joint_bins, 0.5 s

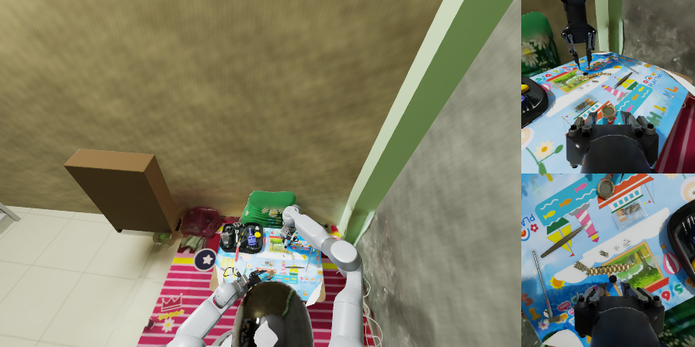R joints 29 77 -86 50 3 24 -65, 616 -102 26, 0 -1 -100, 47 88 -1, 27. L joints 65 -59 -1 -111 -15 33 16, 431 -8 24, 56 -63 -54, -75 -67 0, 45. Camera -43 26 1274, 70 4 -71, 9 -100 3

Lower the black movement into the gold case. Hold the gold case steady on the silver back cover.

124 129 127 128 125 126 132 73 119 127 138 137 124 124 121 116
